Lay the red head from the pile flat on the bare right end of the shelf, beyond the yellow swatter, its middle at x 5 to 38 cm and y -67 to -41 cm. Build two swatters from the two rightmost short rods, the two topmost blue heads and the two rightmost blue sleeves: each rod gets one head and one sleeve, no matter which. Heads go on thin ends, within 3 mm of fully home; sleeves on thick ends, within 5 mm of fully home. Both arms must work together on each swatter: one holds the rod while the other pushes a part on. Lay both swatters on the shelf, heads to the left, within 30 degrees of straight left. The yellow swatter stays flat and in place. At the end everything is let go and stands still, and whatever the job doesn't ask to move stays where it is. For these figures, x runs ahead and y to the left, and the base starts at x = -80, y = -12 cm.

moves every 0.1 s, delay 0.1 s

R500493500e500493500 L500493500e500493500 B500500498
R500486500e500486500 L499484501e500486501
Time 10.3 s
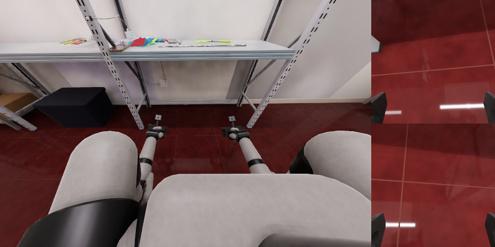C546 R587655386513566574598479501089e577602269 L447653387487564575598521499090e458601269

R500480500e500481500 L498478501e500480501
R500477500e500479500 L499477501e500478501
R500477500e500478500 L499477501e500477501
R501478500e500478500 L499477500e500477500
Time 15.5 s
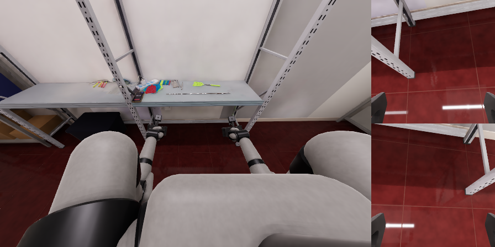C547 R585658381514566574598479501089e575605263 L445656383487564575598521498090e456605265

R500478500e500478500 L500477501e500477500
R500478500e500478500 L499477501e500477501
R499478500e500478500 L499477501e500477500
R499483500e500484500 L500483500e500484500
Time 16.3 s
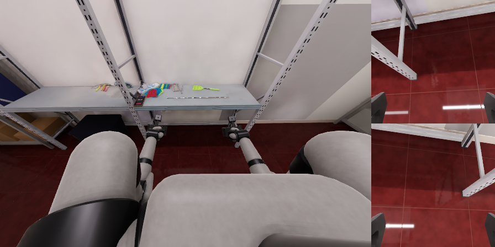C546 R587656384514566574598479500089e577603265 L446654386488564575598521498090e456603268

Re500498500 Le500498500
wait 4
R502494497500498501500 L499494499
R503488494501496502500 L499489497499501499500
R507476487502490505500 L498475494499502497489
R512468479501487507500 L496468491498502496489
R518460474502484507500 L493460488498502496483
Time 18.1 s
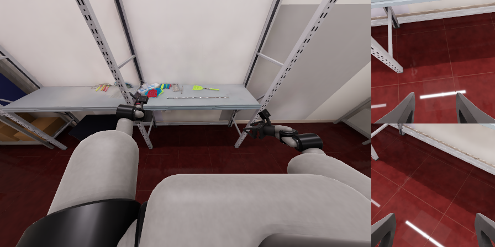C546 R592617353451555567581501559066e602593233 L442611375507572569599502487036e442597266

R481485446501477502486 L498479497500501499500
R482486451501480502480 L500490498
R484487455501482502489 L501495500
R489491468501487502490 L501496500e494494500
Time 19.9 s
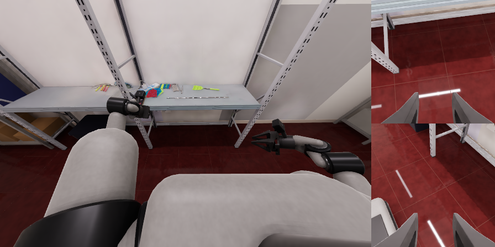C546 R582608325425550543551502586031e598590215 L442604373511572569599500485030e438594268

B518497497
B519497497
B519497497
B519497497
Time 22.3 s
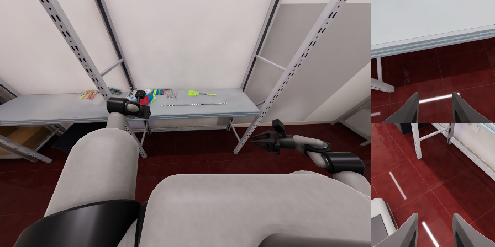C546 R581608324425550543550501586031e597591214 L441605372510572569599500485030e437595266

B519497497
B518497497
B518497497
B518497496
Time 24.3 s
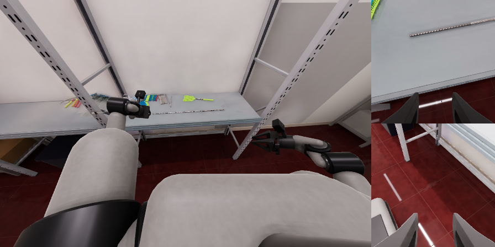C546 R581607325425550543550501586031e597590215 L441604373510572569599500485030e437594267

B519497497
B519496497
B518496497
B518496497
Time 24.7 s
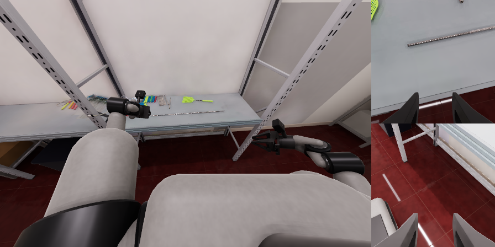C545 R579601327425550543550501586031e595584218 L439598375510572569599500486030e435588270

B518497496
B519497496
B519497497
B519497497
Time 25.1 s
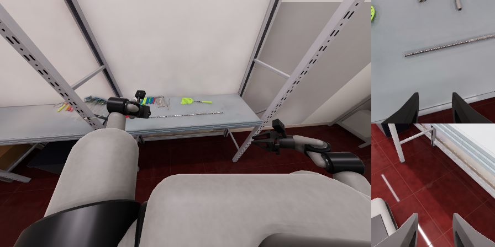C546 R581606326425550543550501586031e598589217 L442603375510572569599500485030e438593269

B519497497
B519497497
B519497497
B519496497
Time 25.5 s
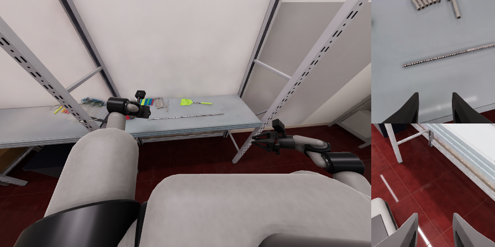C547 R581609325423550541548501588031e601592215 L440605369508572569599500488030e439595263

B519496497
B519496497
B518497497
B518497497
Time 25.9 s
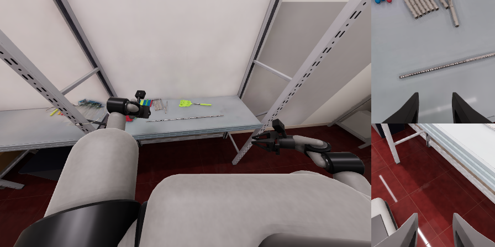C546 R579608328424550542550501587031e596590218 L439604375510572569599500486030e436594269

B518497497
B519497497
B519497497
B519497496
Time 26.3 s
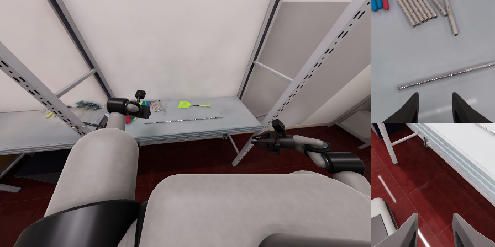C546 R581607326425550543550501587031e597590216 L441603374510572569599500486030e437593268

B519496497
B519496497
B519496497
B519497497
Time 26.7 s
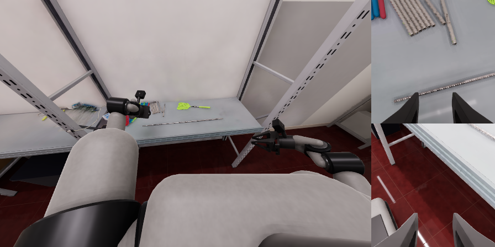C546 R582610328425550543550501586031e598593219 L442606377510572569599500485030e438596271

B519497497
B519497497
B519497497
B518497497
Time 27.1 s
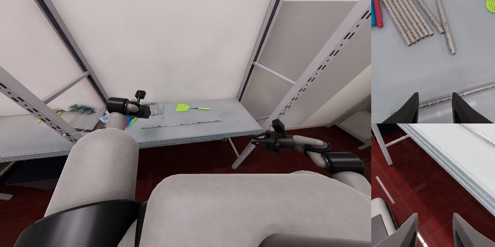C546 R579609324425550543550501586031e596592214 L440605372510572569599500485030e436595266

B518497496
B518496496
B519496497
B519496497
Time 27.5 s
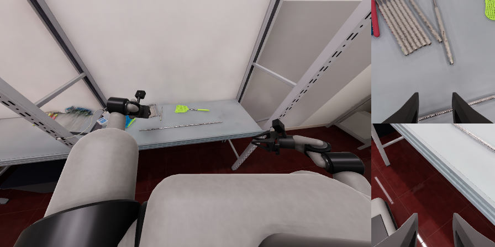C546 R581608326425550543550501586031e597591217 L441604375511572569599500485030e437594269

B519497497
B519497497
B519497497
B519497497
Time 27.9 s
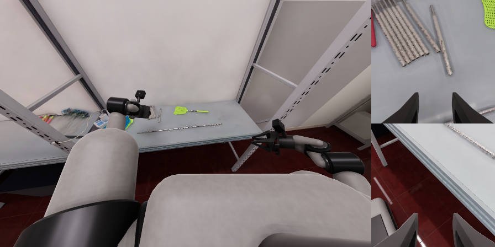C546 R582611329425550543550501587031e599594219 L442607376510572569599500486030e438597271

B519497497
B519497497
B519496497
B519496497
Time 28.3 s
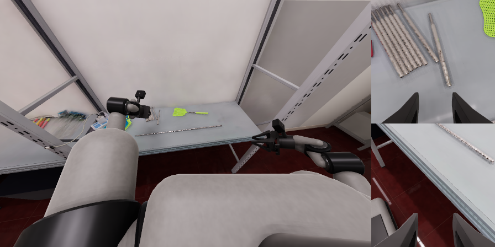C546 R581605328425550543550501587031e597588218 L441602376510572569599500486030e437591270

B519496497
B518497497
B518497497
B518497497
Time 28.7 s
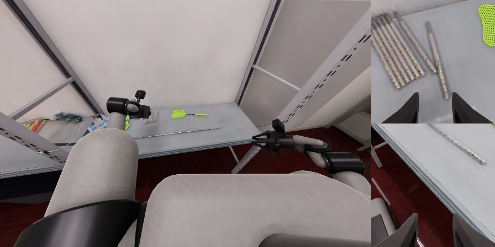C545 R585605331424550542549501587031e603588221 L444602376509572569599500487030e442592271

B519497496
B519497496
B519497497
B519497497
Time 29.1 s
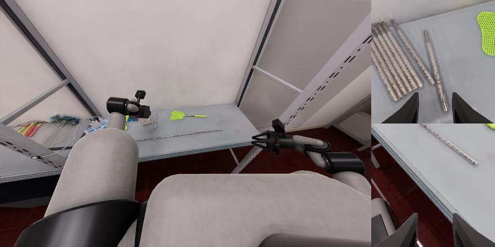C546 R582609325424550542550501587031e599592216 L441605372510572569599500486030e438595267

B519496497
B519496497
B519496497
B519497497
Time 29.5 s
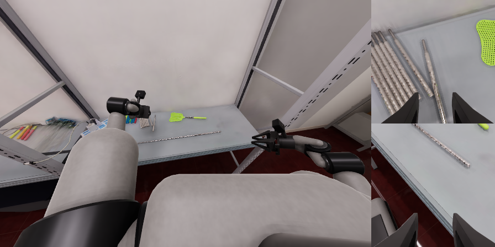C546 R579602324425550544551501586031e594585214 L439599374511572569599500484030e434588268

B514498498
B509498499
hold
hold
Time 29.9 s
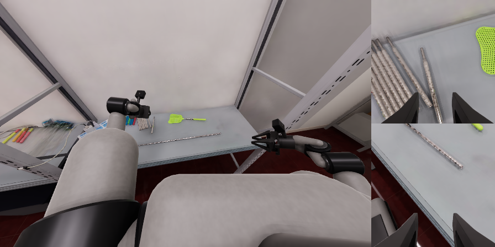C546 R579609327424550543550501587031e596591217 L439605374510572569599500486030e435595269

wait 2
L494500497499499500500
L488500493
L474503485498497500500
L466505479497495499500
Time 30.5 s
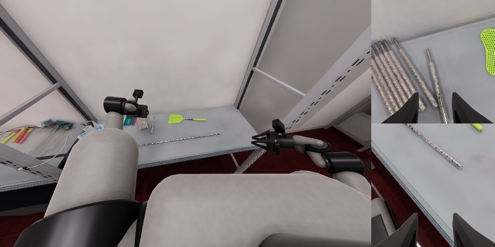C545 R578607327424550542550501587031e596590217 L434602374508571569599500488030e434592267

L458510472496494499500
L456510470495494500500e482493473
L453510469495493500495e481490473
L451510469495493501495
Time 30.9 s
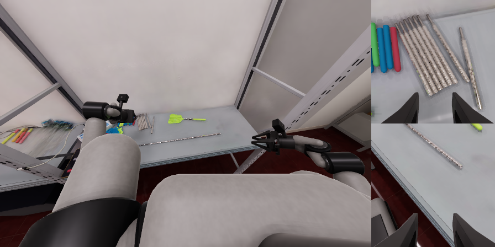C545 R578607327424550542550501587031e596590217 L417603363504574567600498497029e428591259

L450511469495492501500
L453511469495493500500
L454510470496494499500
L452510470496493499500
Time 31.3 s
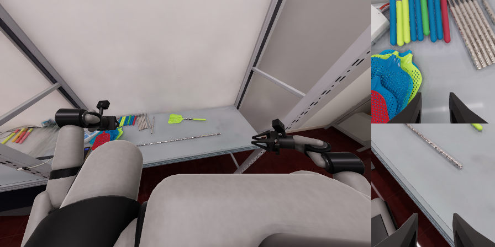C545 R578607327424550542550501587031e595590217 L396606352495577563600500509025e423587250

L458510472496494499500
L462508474496495500500e489485483
L473506482497496500496e490487488
L482504487497497500500
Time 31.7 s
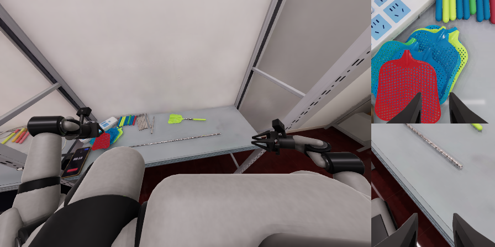C545 R578607327424550542550501587031e595590217 L379609341491580559598499517024e419583244

L492502494
L497500497
hold
hold
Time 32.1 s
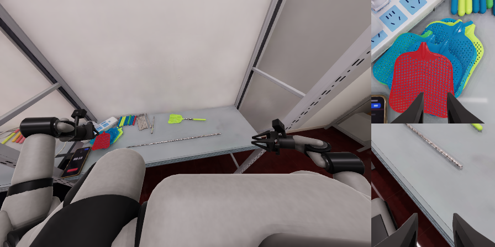C545 R578607327424550542550501587031e595590217 L376610339489581557598500519021e417581243

hold
L498503503500501499500
L496506508501502498500
L492512518501503496500
L488515526501504495500
L485512530502505496500
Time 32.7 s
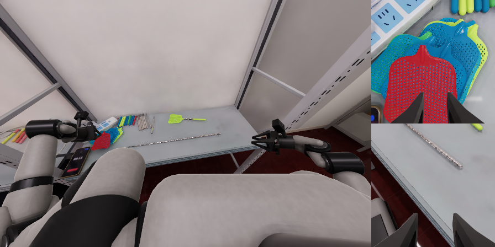C545 R578607327424550542550501587031e595590217 L374616343495581558598494516021e416579245

L483510530502504496500
L489511523501503497500
L493509517
L497505511
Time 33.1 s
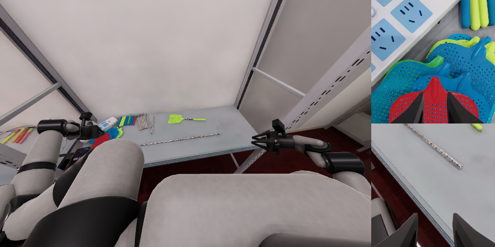C545 R578607327424550542550501587031e595590217 L368624352503581559599488512021e413573254

L501503507
L501502502
L502501501
hold
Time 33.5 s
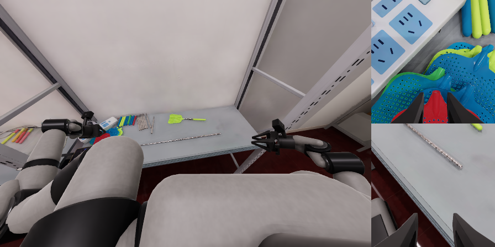C545 R578607327424550542550501587031e595590217 L368625355503580560599489511021e413573256

hold
L501501503
L501501504
L500501505
L499500505
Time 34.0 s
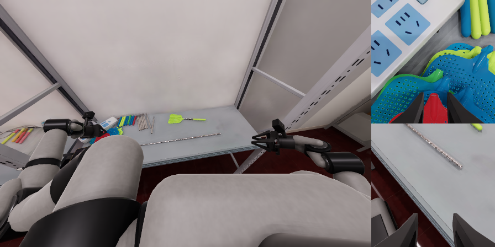C545 R578607327424550542550501587031e595590217 L369626355503580559599488511021e413573257

L500500503
hold
hold
hold
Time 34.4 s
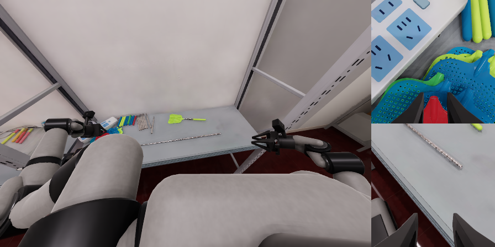C545 R578607327424550542550501587031e595590217 L368625356503580560599489511021e413572258

L501501500500500499492
L501500500500500499492
L501500500500500500495
hold
hold
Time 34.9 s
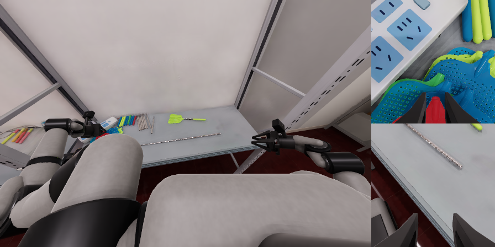C545 R578607327424550542550501587031e595590217 L368626357503580560599488511017e413572258

L501499500500500500490
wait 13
L499496500
L499493500
L501487500
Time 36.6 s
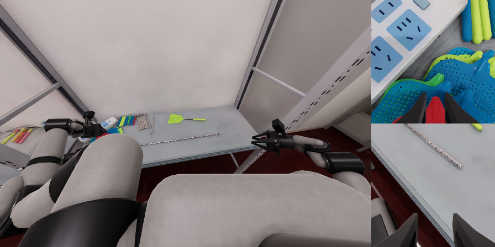C545 R578607327424550542550501587031e595590217 L368625357503580560599488511017e413572258

L502481499
L502480500
L502486497
L501493497
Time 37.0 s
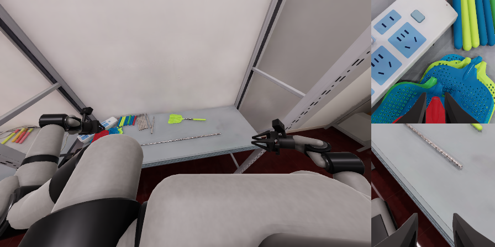C545 R578607327424550542550501587031e595590217 L369619357503579561599488511017e412572258

L499497498
L498499498
L498499498
L498498498
L498498498
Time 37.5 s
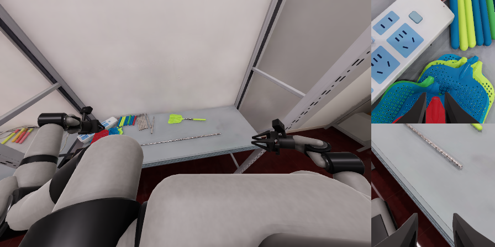C545 R578607327424550542550501587031e595590217 L370618357503580561599488511017e412572257

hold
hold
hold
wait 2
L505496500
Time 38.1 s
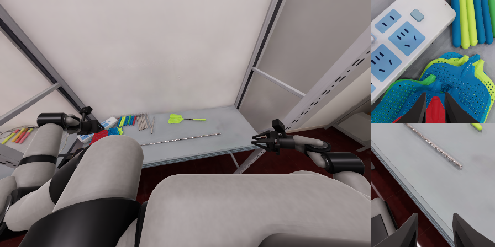C545 R578607327424550542550501587031e595590217 L369618357503580560599489511017e412571257

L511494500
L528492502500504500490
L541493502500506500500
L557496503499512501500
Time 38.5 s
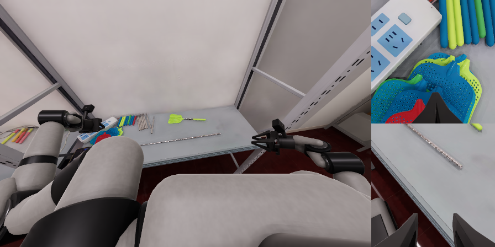C545 R578607327424550542550501587031e596590217 L376615357503580560599490508000e413573256

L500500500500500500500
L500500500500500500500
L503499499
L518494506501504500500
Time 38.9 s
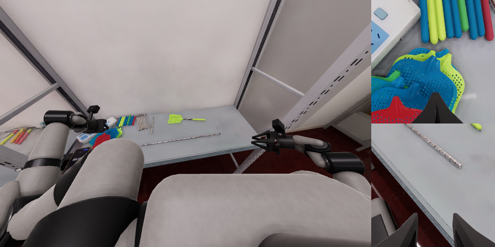C545 R578607327424550542550501587031e596590217 L383615356505581559600491504000e413575254

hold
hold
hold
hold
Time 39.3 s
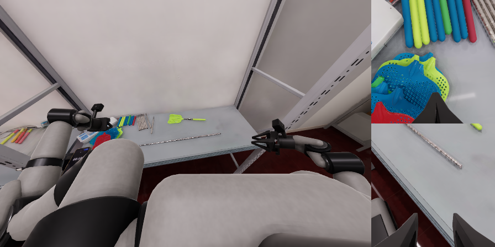C545 R578607327424550542550501587031e596590217 L386614357506581559600491502000e413575254

hold
hold
hold
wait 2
L495499496499499500529
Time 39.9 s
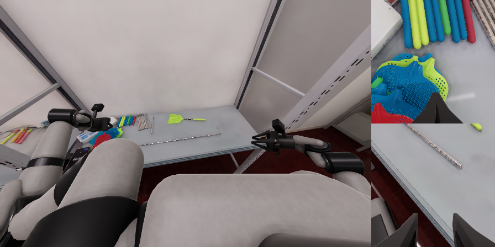C545 R578607327424550542550501587031e596590217 L386614357506581559600491502000e413575254

L491499491498498501529
L483498482496497502514
L476496476495495504500
L476499473493495504494
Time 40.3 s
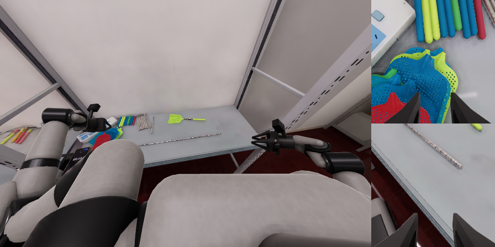C545 R578607327424550542550501587031e596590217 L381613354502582557600493506027e413574253

L476501473493495504500
L481500479495496503500
L487500485496497502500
L495500492
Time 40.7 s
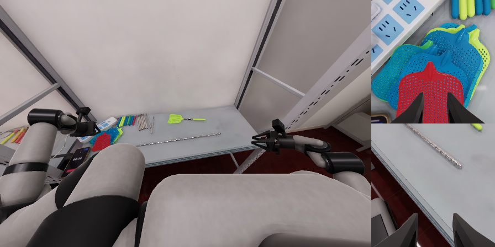C545 R578607327424550542550501587031e596590217 L372613345494586551599499513021e412572250

L498499496
L500499498
hold
hold
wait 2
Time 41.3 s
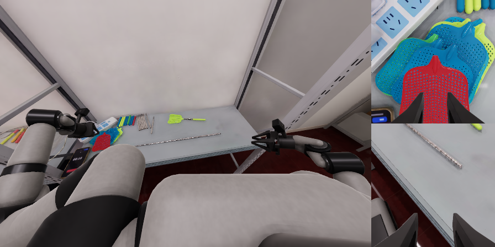C545 R578607327424550542550501587031e596590217 L371613343494587549599499514021e411572249

hold
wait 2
L499502505498501498500
L498505510496502496500
L497510520493503494500
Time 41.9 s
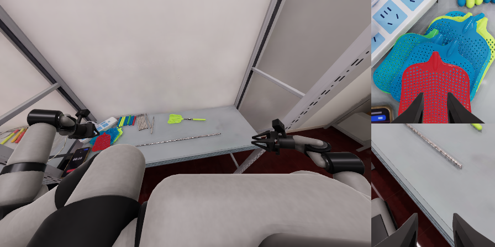C545 R578607327424550542550501587031e595590217 L371616343496589546599497514021e411570251

L494506531492504493500
L493502528495503496495
L493494526501502499495
L499496520503501500500
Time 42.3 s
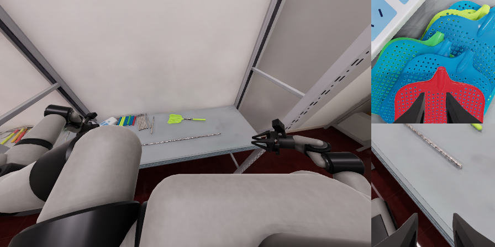C545 R578607327424550542550501587031e596590217 L369624349505594534599491511018e409559265

L506504512
L503504505
L502502503
L502497504
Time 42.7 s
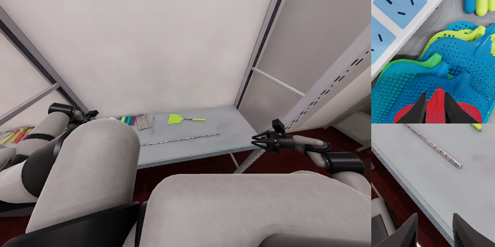C545 R578607327424550542550501587031e596590217 L369625352506594535599490511016e410558269

L502497504
L502498503
L501499503
L501499503
L502498503
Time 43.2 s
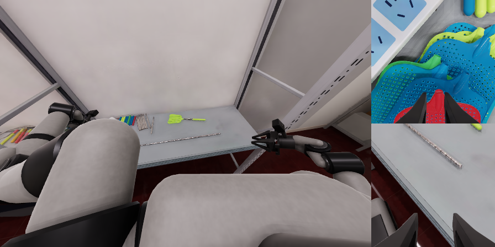C545 R578607327424550542550501587031e596590217 L369625353506593536599490510016e410558269

hold
hold
L500500501
L501501502
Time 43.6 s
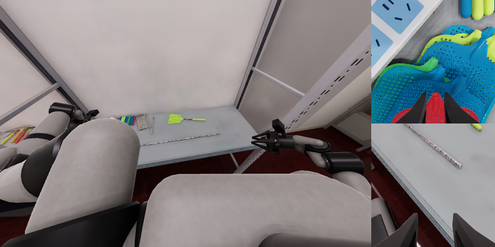C545 R578607327424550542550501587031e596590217 L370625353506593536599490510016e411558269

L501502503
L500503503
L500501502
hold
